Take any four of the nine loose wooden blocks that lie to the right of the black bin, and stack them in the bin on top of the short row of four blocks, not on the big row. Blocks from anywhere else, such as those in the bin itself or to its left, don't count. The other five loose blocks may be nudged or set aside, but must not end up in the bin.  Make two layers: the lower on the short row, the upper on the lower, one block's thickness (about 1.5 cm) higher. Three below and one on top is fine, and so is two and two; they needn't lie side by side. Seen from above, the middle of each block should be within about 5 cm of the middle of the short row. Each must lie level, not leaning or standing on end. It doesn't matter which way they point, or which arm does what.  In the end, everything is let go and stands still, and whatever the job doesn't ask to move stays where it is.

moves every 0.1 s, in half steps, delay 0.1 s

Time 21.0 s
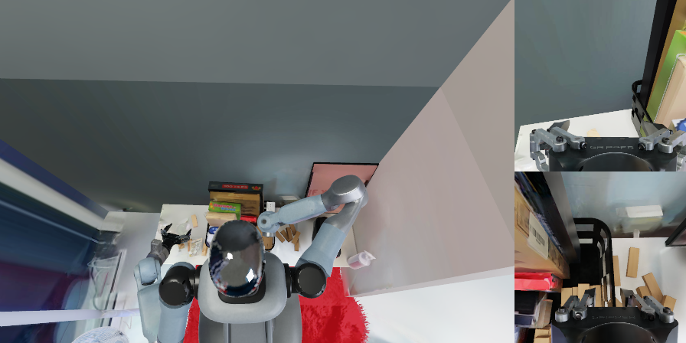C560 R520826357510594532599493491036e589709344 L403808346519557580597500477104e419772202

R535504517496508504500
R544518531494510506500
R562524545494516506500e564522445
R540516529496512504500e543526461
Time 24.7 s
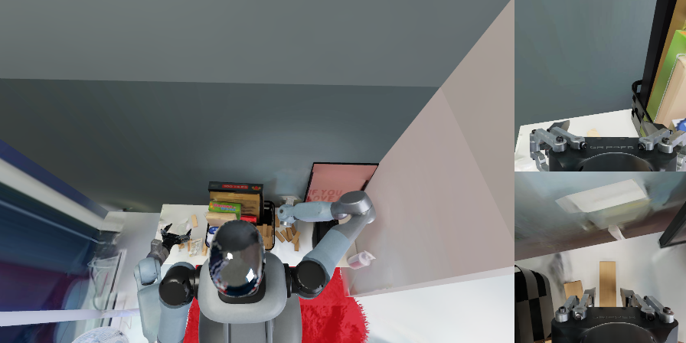C560 R540862372506597525597500477034e599727336 L403808346519557580597500477104e419772202

R500498506500500500486
R500498504500500500494
R500498504500500500494
R500498502500500500494
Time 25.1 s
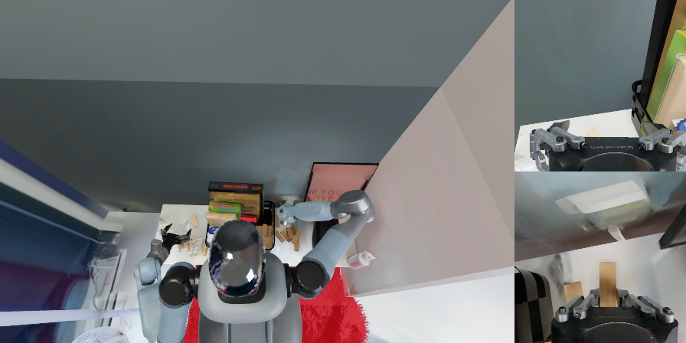C560 R540862373506597524597500477023e599726337 L403808346519557580597500477104e419772202

R498480500500500500504
R496462498
R485434481500490500500
R473414468500482502500
R467408458500482502500
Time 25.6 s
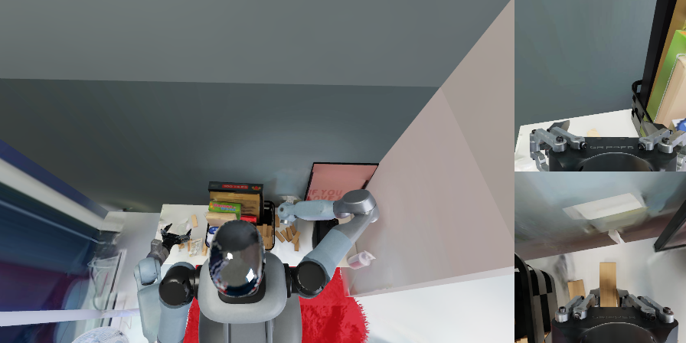C560 R539853371506597525598499480023e601721335 L403808346519557580597500477104e419772202

R466410452500486500500
R462412449500488502500
R458412449500490502500
R460414449500490502500
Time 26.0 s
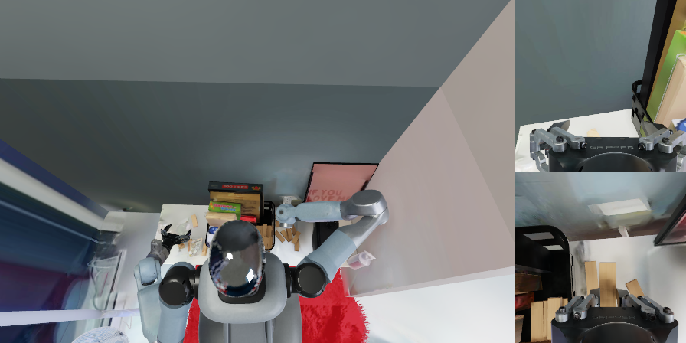C560 R533835362504597525599499489023e605712331 L403808346519557580597500477104e419772202

R458414449502490502500e511478483
R473446468502494502500e509492489
R485480487
hold
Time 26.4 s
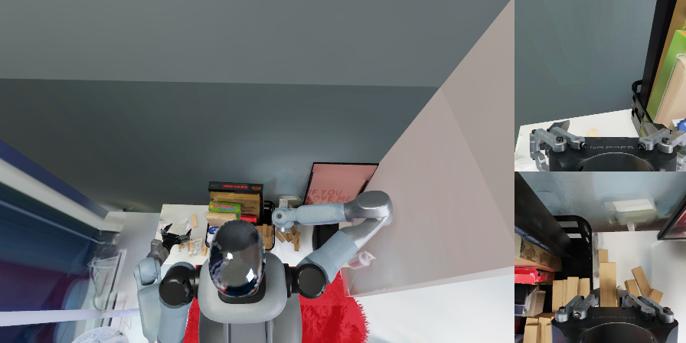C560 R528823354502597526600500494023e606709329 L403808346519557580597500477104e419772202

hold
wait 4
R470502500
R440504499
R432508497
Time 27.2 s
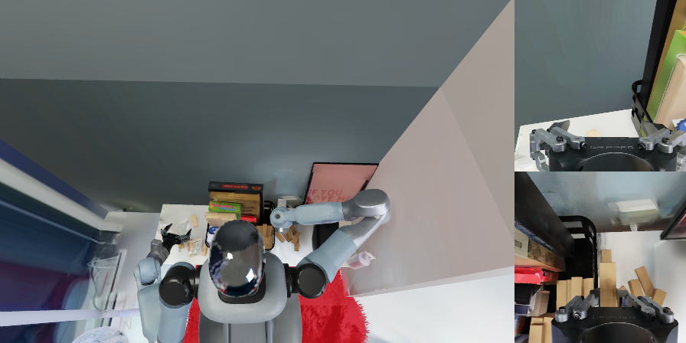C560 R524822354501597526600500494023e603709332 L403808346519557580597500477104e419772202

R436514497
R434520497
R438520497e439542547
R450538498e451552536
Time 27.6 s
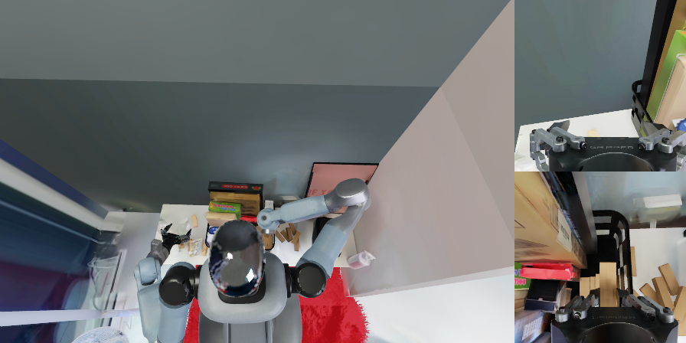C560 R510825354501597526600500494023e590713344 L403808346519557580597500477104e419772202

R458558497
R468560496
R484566497
R494574500
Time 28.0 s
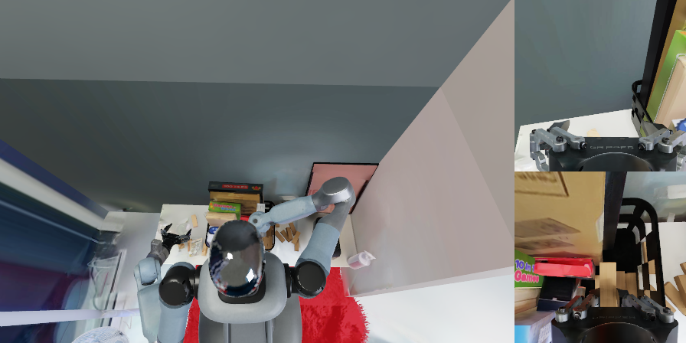C560 R501834353501596526600501494023e581722350 L403808346519557580597500477104e419772202

R502574496
R502564498
R502552498
R502542498
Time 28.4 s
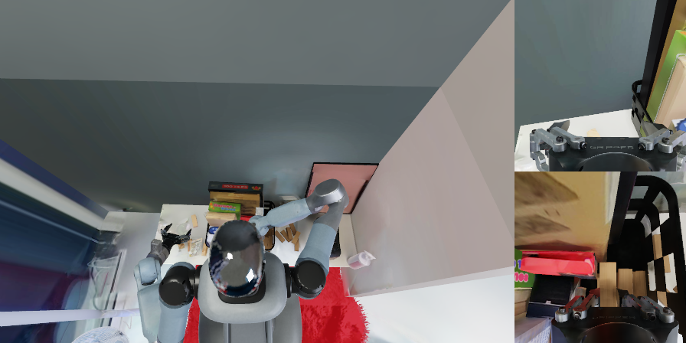C560 R500847353501597526600501494023e576729351 L403808346519557580597500477104e419772202

R502536498e479506508
R502528498e481500509
R504520502
R504518504
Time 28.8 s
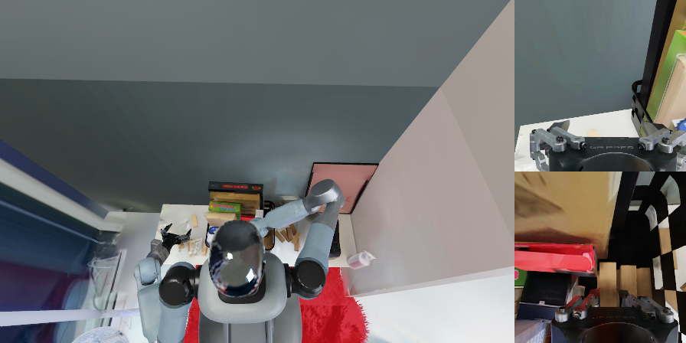C560 R500852353501597526600501494023e573731352 L403808346519557580597500477104e419772202

R504518500
R504518498
R502514498e484496507
R502514498e484494507
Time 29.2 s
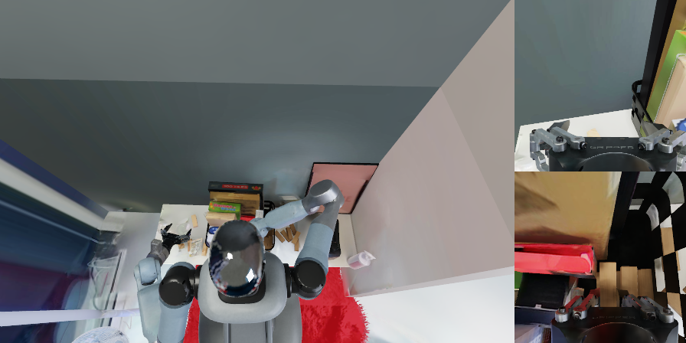C560 R500855353501597526600501494023e573732352 L403808346519557580597500477104e419772202

R502512502
R504510502500500498514
R504508500498500498509
R502506498498500498506
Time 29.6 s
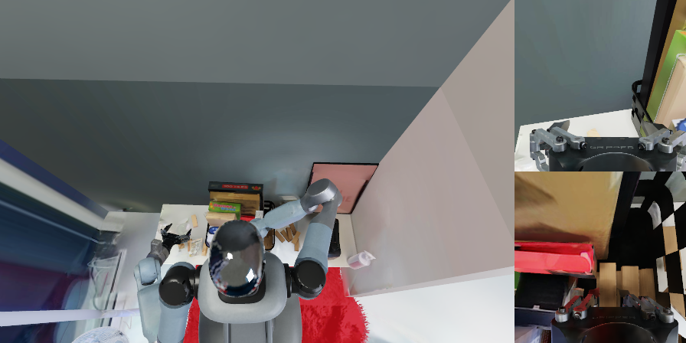C560 R500856353501597526600500494028e571732353 L403808346519557580597500477104e419772202

R502504498
R500504498
R502504498
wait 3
R502476500
R502452500
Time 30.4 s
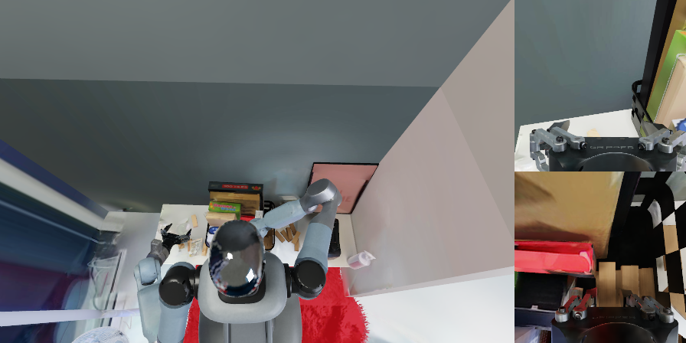C560 R501857353502597525600499494031e571731353 L403808346519557580597500477104e419772202

R502412504
R506390502
R520382502e570442471
R536388499e585450455
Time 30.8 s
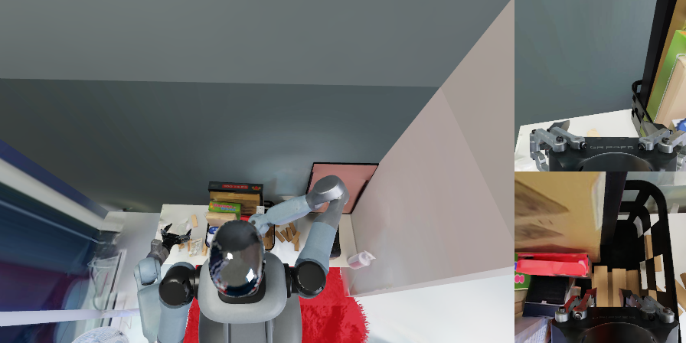C560 R503840353503597524600499493031e577722351 L403808346519557580597500477104e419772202

R548420492502494504500
R553448486504490502500
R551470480502490500500
R550486472502478500500
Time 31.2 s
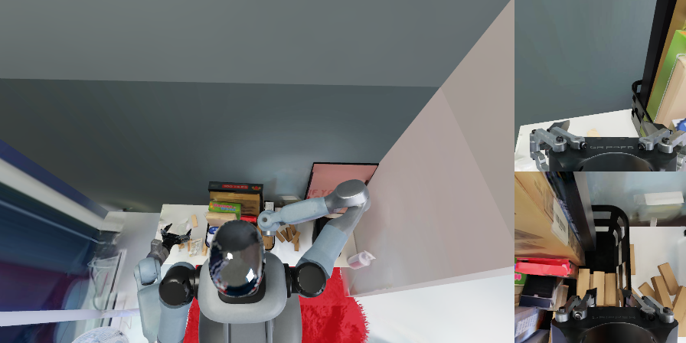C560 R514826352501597526600499497031e593713341 L403808346519557580597500477104e419772202

R554496468506466498500
R561508453504462496500
R558514451504462498500
R536512467502478498500
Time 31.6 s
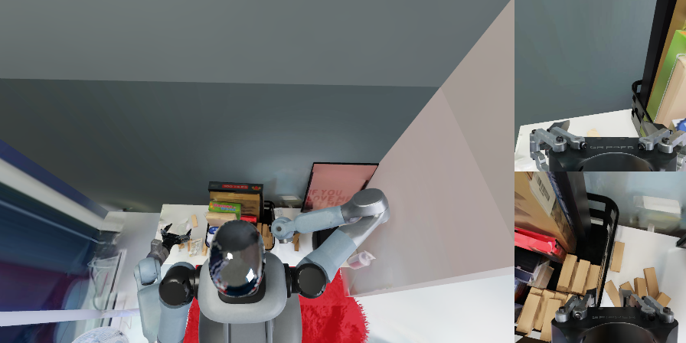C560 R525826347496595530598497521031e605710330 L403808346519557580597500477104e419772202

R528522470500478498500
R528532476506466498500
R536556471504466496500
R522562476502470498500e515522481
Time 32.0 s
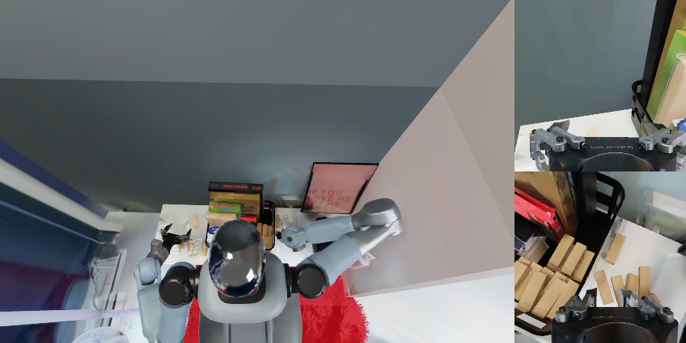C560 R531832342491594532591495542031e612710320 L403808346519557580597500477104e419772202

R521554484500480498500e509520489
R513544489500486498500
R506538498502486498500
R502534498500488498500
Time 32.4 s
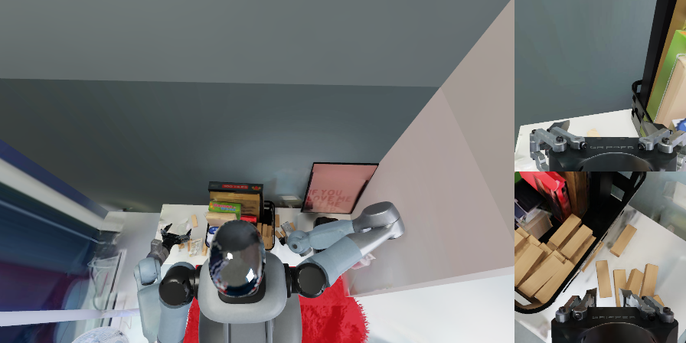C560 R533841340487594532583493555031e614713319 L403808346519557580597500477104e419772202

R504528498500490498500
R502522500502492500500
R502518498500494500500
R502516498
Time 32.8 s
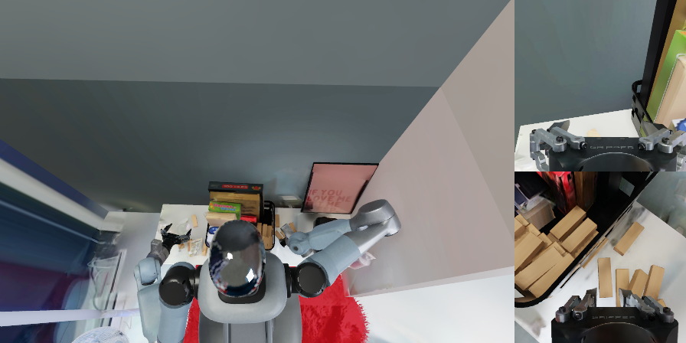C560 R534846340485594531579492561031e612715322 L403808346519557580597500477104e419772202

R500514500500496498500
R500514500502494500500
R500512500502494500500
R502510498
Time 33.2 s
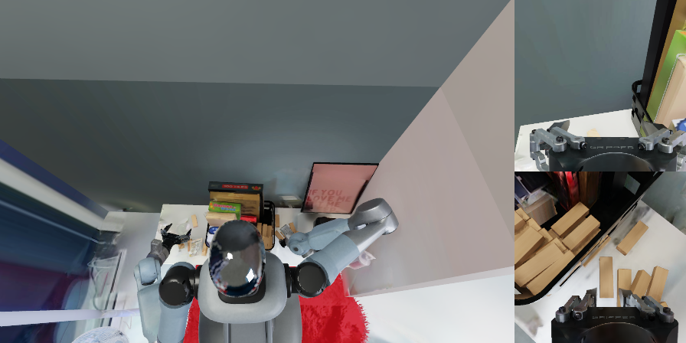C560 R534849340485594531577491563031e611716324 L403808346519557580597500477104e419772202

R500504500
hold
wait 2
R493524511
R486550521
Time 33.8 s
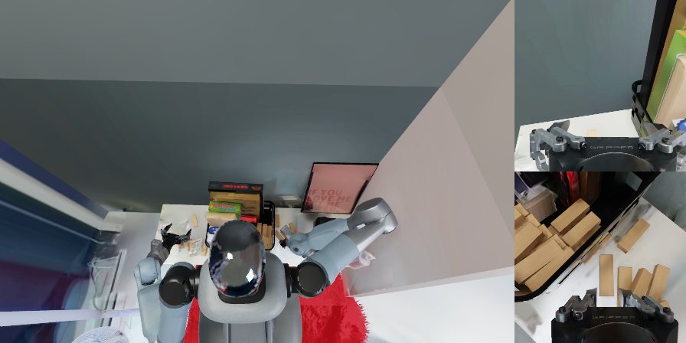C560 R534851340485594531576491564031e610717325 L403808346519557580597500477104e419772202

R490552521
R493542517
R497528510
R496518506
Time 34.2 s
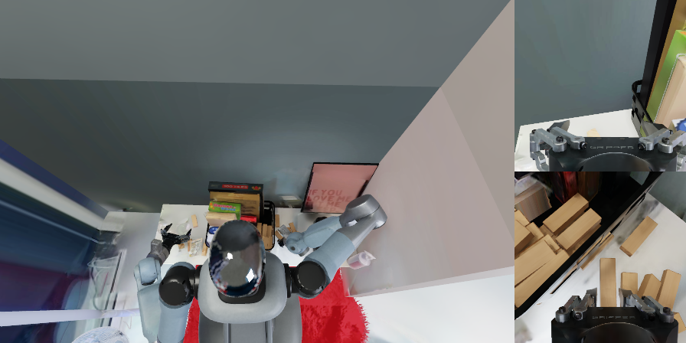C560 R532860343485594531576491564031e605723331 L403808346519557580597500477104e419772202

R498508504500500500485
R498502502500500500485
R498500500500500500489
R498500500500500500494
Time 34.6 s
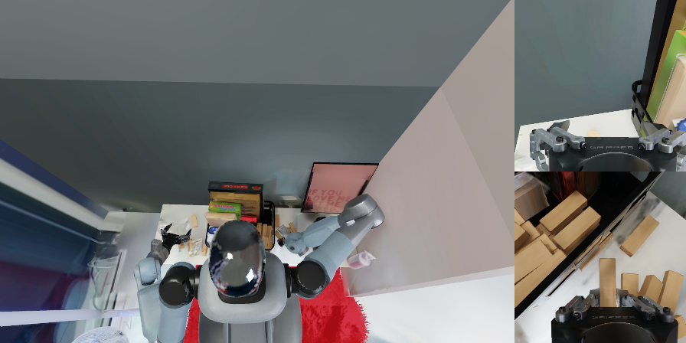C560 R532861343485594531576491564023e604724331 L403808346519557580597500477104e419772202

R498500500500500500494
R498500500500500500494
R498478500500500500504
R500458500
R498446502500512502500
R500446498500524502500
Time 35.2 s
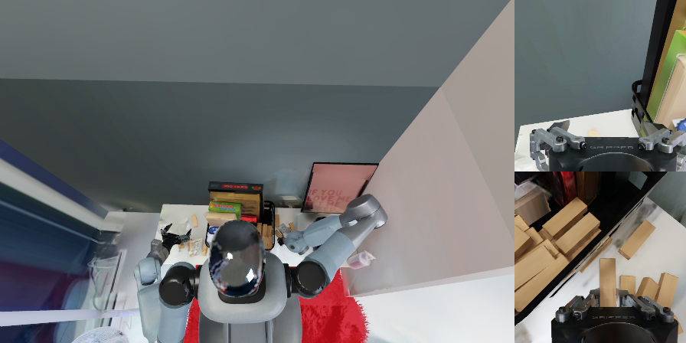C560 R532857344486594531578491562023e606722330 L403808346519557580597500477104e419772202

R494444500502530502500
R492444501502534502500
R490444501500536502500
R490444501500536502500
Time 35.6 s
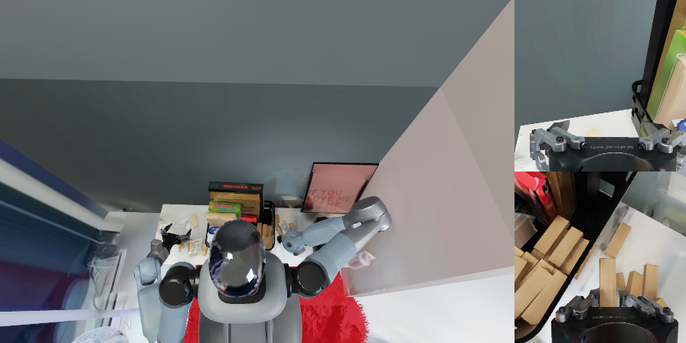C560 R533846344494594534590490542023e608720327 L403808346519557580597500477104e419772202

R486446507502536502500
R485448509502536502500
R475444518500534502500
R470438528500534502500
